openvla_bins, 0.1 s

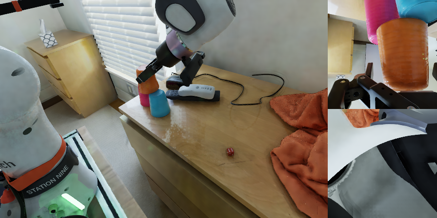R -68 -120 644, -62 34 71, -43 61 -67, 89. Camera 438, -16 -77 -62

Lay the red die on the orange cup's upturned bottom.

136 130 120 126 133 129 254
